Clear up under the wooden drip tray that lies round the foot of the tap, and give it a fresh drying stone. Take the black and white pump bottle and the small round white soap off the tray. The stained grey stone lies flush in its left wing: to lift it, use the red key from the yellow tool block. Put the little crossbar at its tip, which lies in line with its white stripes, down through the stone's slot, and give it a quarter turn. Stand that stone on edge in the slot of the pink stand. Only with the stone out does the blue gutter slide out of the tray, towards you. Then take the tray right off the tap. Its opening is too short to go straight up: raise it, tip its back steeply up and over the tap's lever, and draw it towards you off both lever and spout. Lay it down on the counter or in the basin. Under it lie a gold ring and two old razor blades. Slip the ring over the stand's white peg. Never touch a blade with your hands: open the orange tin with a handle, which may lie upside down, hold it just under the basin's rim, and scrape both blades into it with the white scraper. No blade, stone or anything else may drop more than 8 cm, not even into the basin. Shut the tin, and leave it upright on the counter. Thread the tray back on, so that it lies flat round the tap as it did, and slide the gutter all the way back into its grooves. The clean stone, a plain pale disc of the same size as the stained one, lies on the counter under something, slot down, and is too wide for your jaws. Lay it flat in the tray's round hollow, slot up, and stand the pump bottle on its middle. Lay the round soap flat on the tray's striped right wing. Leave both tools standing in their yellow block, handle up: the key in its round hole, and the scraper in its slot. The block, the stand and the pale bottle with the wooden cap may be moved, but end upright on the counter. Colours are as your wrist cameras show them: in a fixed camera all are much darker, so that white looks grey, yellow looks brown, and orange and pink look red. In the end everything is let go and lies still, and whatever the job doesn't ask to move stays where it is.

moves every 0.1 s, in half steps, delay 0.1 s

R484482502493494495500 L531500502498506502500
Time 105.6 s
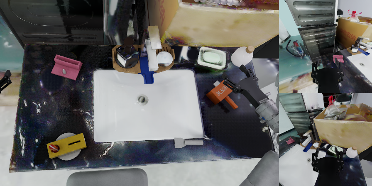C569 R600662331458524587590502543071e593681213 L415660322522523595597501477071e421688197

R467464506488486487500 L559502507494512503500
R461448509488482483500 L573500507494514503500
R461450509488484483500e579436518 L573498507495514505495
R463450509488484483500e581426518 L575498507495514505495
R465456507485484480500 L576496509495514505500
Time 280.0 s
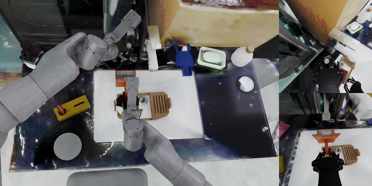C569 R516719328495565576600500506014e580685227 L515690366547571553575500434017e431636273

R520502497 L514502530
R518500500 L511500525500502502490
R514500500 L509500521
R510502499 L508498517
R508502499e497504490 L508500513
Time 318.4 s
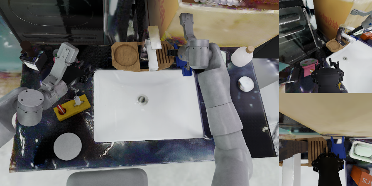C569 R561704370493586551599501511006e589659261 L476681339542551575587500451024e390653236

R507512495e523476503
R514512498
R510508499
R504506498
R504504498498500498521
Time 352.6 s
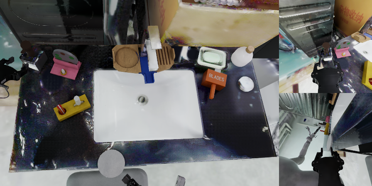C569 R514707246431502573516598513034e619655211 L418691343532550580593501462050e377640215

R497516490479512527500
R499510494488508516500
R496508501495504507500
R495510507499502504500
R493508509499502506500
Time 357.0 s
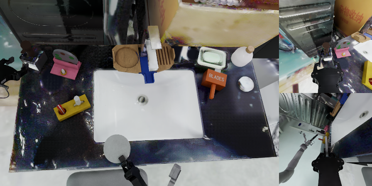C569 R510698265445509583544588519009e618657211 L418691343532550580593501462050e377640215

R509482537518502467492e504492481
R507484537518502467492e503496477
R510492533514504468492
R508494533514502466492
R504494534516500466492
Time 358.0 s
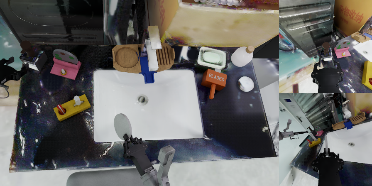C569 R514696284454518587585536538009e618656212 L418691343532550580593501462050e377640215

R503492538516498468492
R503492538518498467492e492512503
R501492538518498467492e490516503
R503498536514500466492
R503498536514500466492
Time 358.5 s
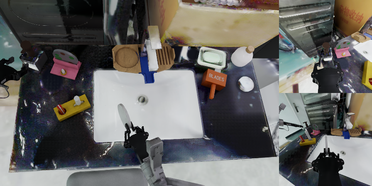C569 R515696292458521588591502542009e617658215 L418691343532550580593501462050e377640215

R501492538518500467492
R503494540518498465492
R503494538516498466492
R503494538516498468492
R501494538516498468492
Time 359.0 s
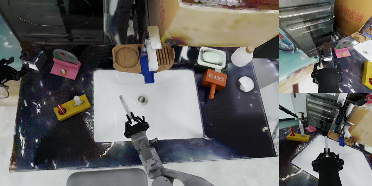C569 R516696302464521591585468542009e615661219 L418691343532550580593501462050e377640215

R501496538516498466492
R501496538516498466492e486516514
R501496538516498466492e486516514
R501498538514498466492
R501498540514498466492
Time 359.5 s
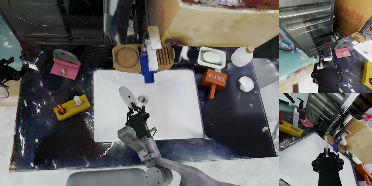C569 R517696311469520593568437537009e612663224 L418691343532550580593501462050e377640215

R501498540514496466492
R501498542514496466492
R501498542514496466492
R501500542512494464492
R502500544512494464492
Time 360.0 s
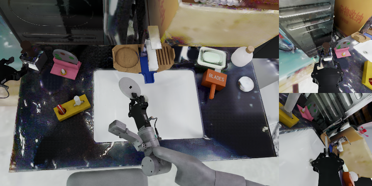C569 R519698320472521594543415532009e610663231 L418691343532550580593501462050e377640215

R502498544510494468492
R501498536509494473492
R500496530507496477492
R498498518504498487492e493502509
R498496514505498491492e495502505
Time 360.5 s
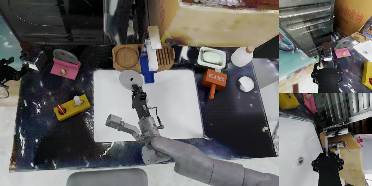C569 R519698329473521594521406527009e609660238 L418691343532550580593501462050e377640215

R500502512503498490492
R500502514502498488492
R498498514505498489492
R498500514503498490492
R498500514502498488492
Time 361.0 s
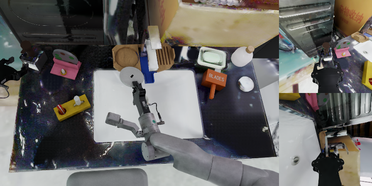C569 R520699331474522594511404526009e608660240 L418691343532550580593501462050e377640215

R497496510503498492492
R497496504
R496498502
hold
hold
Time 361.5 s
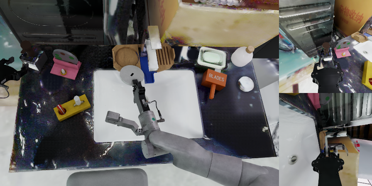C569 R520699333474522594508403525009e608659242 L418691343532550580593501462050e377640215

R496498499
R496498499
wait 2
R499500506503498494492
R500502512503498490492
R502502516503498490492
R502500516503498490492
R502502516502498488492
R502500516504498487492
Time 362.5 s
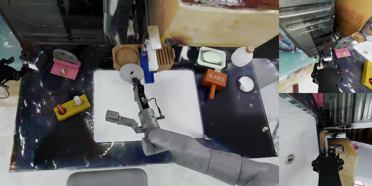C569 R520700336474523594497403523009e607657245 L418691343532550580593501462050e377640215

R502498512503500494492
R501498506
hold
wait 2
R498506516
R494510529
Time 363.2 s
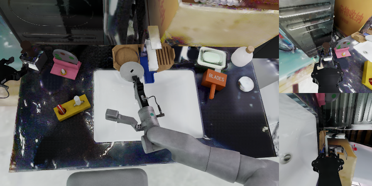C569 R520700338475523594494403522009e606657247 L418691343532550580593501462050e377640215

R492508531
R491506525
R495508521
R494506517
R496506513
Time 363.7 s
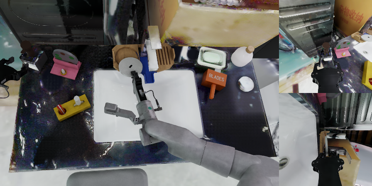C569 R519703344475523594494403522009e603658249 L418691343532550580593501462050e377640215

R495504511
R497508506
R499510504
R498510500
R500506498
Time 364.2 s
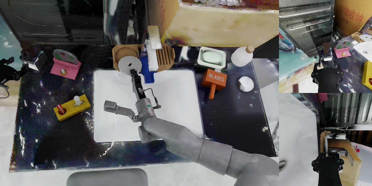C569 R519704346475522594494403522009e601659250 L418691343532550580593501462050e377640215

hold
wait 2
R498506500500498500514
R498510502500498500506
R501512504500500498517
R498512502500500498511
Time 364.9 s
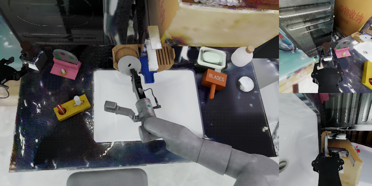C569 R518706347474522594494403522019e601660250 L418691343532550580593501462050e377640215

R500508488500500500508
R505504473
R505502477
R508500483496500499500
R508496483494500497500
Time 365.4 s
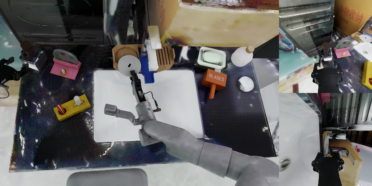C569 R519706343474523594494403522027e603659249 L418691343532550580593501462050e377640215

R506494483494500497500
R505484489483500494500
R505476491473500493500
R504468501485500496500
R502480504
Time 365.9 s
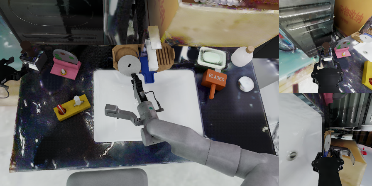C569 R520703340476537590491407536027e605654250 L418691343532550580593501462050e377640215

hold
hold
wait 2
R500502512500498500500
R497502523
R494500531
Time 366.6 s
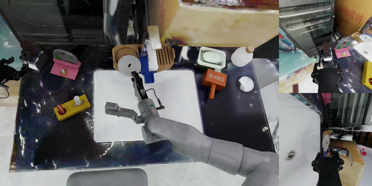C569 R520703342475538589490407536027e605652252 L418691343532550580593501462050e377640215

R488498530
R488496530
R490498530
R490496530
R491498525
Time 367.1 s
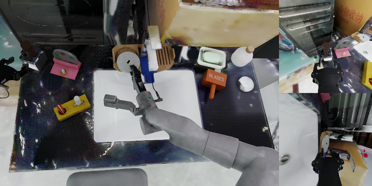C569 R518703349475538589490407536027e602653255 L418691343532550580593501462050e377640215

R492498519
R494498515
R494498515
R494498515
R494498513
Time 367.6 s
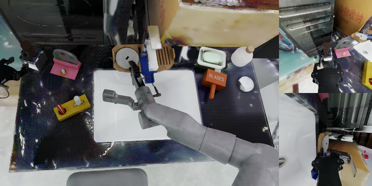C569 R517703353475538589490407536027e601653256 L418691343532550580593501462050e377640215

R494498513
R499496494
R503492479
R507494473
R506500483
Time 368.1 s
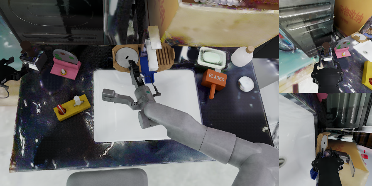C569 R517701351475537589490407536027e601653256 L418691343532550580593501462050e377640215

R504502485
R504500485
R504498485e510506485
R504500485e510506485
R506502485
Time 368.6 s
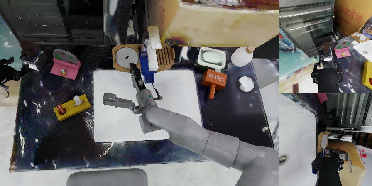C569 R518701348475537589490407536027e603653254 L418691343532550580593501462050e377640215

R506500485
R505500489
R501502494
hold
hold
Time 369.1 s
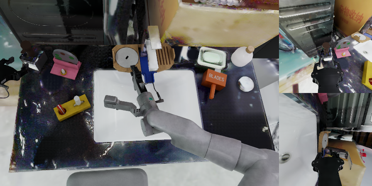C569 R519701346475538589490407536027e605653251 L418691343532550580593501462050e377641216

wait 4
R515500474497502506500 L506504515
R530498448494508513500 L514508530
R540502436490512517500 L517506538
R526504454493506511500 L511504527
R531506456493506511508 L509502525
R538502447492510515508 L510506529
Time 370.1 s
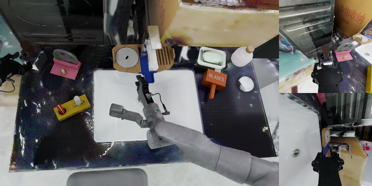C569 R526700334476539589503409541029e612652242 L420692350532550580593501462050e380646221

R545506438490512517505 L514504534
R531506458493508511500 L509502523
R540506465491508511500 L508500519
R554502465490510515500 L507502521
R568502461492510515500e536458437 L511502525
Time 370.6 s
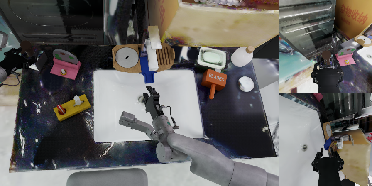C569 R536700323478543588520414547034e619648231 L423693356532550580593501462050e383648227

R547504472495506509500e524470455 L506502517
R552508479493508509507 L503500508498500498460
R562504484492508515507 L498500502498500500460
R579500488492510513505 L498500502500500500462
R557502491495506507500 L500500502500500500476
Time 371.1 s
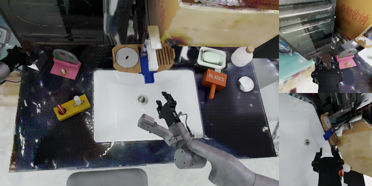C569 R550701317479545587534420550040e625636222 L424693359533551580593500462025e384650229

R554500495497506506500 L500500500500500500476
R566500494493508511500 L498498500500500500476
R582500494493510511500
R560500496497508506500
R558500497495508507507
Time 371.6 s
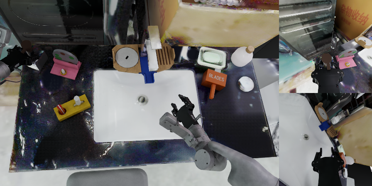C569 R565700316480547586544426551040e628621217 L424693359533551580593500462025e384650229

R566500494494508513507
R582500494493508511500
R560504494495506507500
R558502495495508507500
R565502492494508513500
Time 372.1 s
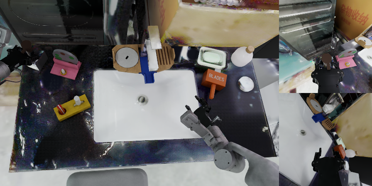C569 R578700314480549585555434552047e627610214 L424693359533551580593500462025e384650229

R580500492493508511500
R560500494495506507500
R558498495495508507506e492468503
R566500494494508513506e492466503
R579502490491508511500
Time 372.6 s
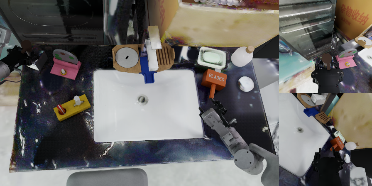C569 R594700312479552583565444551051e626602212 L424693359533551580593500462025e384649229

R558502493495506507500
R556498495497508508500 L500490500
R566500494494508513500 L500478500
R580500494493510511500 L502468502
R556498497497506506500 L502472504
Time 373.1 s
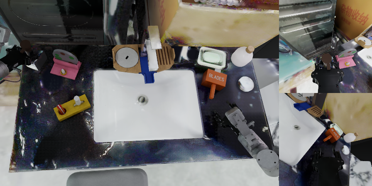C569 R610701310480554581574454549052e625598212 L424691358533552579593500462025e384649229

R554498495495506509507 L502474502
R566498494494508513507 L502472502
R580496494494510513500 L502466502
R554496497497506508500 L500474502
R553498507497508508500 L500486502e502508498
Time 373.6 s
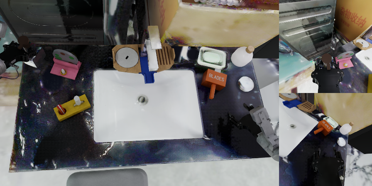C569 R625701308480557580581464547058e625598212 L424685358533551579593500462025e383647229

R561502517494510517500 L502494502e504510498
R573500521492512517500 L506498501
R547498518495506511500 L506498499
R537498534497508510508 L504496499
R539504552494512517508 L504498499
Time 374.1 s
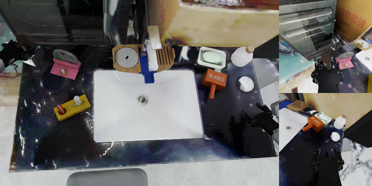C569 R638702312478560577588478542061e626604213 L424685359532551580593500462026e383648229

R542502559494512519505 L504498501
R526498543498508514500 L504498501
R517498540499506510505 L502496502
R517500540497506510505 L502496502
R515498540499506510500 L502496500
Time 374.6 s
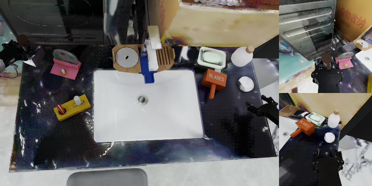C569 R645703322477562575593491536069e628615215 L424685359532551580593500462026e383648229

R510498533499504508500 L502498500
R507498527499504508500 L502498502
R507496525501504506500 L502496502
R507496521501502504500 L502496502
R504496518501502504500 L502496502
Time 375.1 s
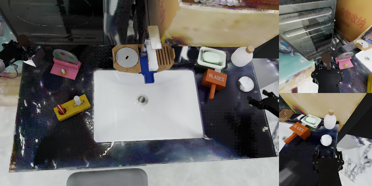C569 R648704327476563574594497533069e628623218 L424685359532551580593500462026e383648229

R504496518501504506500 L502496502
R504496518 L502496500
R504496516 L502498500
R502496512
R501496506
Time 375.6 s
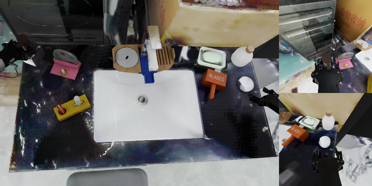C569 R649704330476562574595499532069e627627219 L424685359532551580593500462026e383648229

R501496504
R501496504
R499496504
R498496502
R498496502
R501496504
R500496502
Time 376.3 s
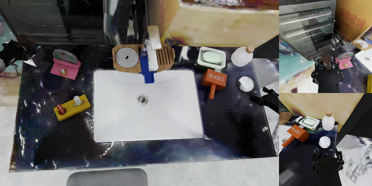C569 R649704330476562575595499532069e627628220 L424685359533551580593500462026e383647229

R500496502
R500496502
R500496502
R500496502
R496498517 L504470501
R490502534 L506440503500502500490
R483500544 L507418507
R488496530 L503448506
R490496530 L521456505502504500490
R490502535 L535454504500508500490
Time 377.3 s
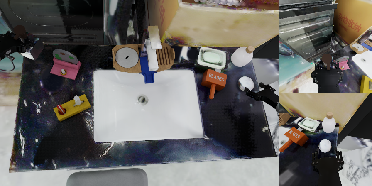C569 R647706336476563574595499531069e626633224 L426672359534551579592500461026e383645232

R483502542502500504500 L545440506502510500490
R486504532 L557460505500508500490
R493506521 L571480503500510500490
R496508515 L579490502500512498490
R495504511 L547496502500506500490e518518518
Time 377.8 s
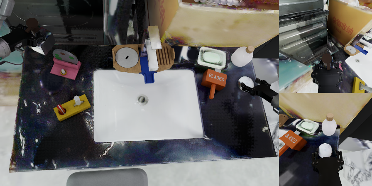C569 R645708342476562574595500531069e624638228 L442664360541551576588500453026e386645237

R495506509 L547498502500506500490e521520520
R497510508 L563500500500508500490
R495512511 L579498500500510500490
R495506509 L548498500500506500490
R497500504500500502460 L547498502500506500490
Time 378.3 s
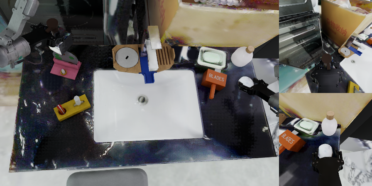C569 R644711344475562575595500531069e622640230 L455663361545550574585500447026e392649243

R498498502500500500460 L559500503498508500490
R500498502502500500460 L579500502498512500490
R500498502502500500460 L547500502500506500490
R500498502500500500460 L545504502500506500490
R500498502500500500460 L557510505500508500490
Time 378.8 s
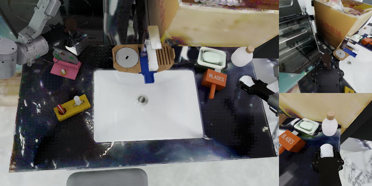C569 R644711344475562575595500531051e622640230 L468663361550550571582500443026e397650249

L577510504500510500490
L549506502
L547510504498506500490
L556518509498508502490
L573520507500510500490
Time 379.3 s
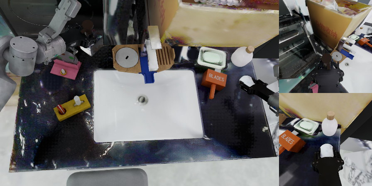C569 R644711344476562575595500531051e622640230 L483666362554551567577500437026e404651255

L547512504e530510516
L545516504498506500490
L557524507498508500490
L573526507500510500490
L545516504
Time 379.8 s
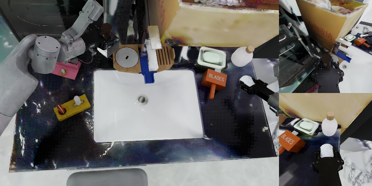C569 R644711344475562575595500531051e622640230 L498670364559550563573500432026e413652260

L543516505498506500490
L556522509498506500490
L573526505500510500490
L545516502500506500490
L529532504498504502490e529512504
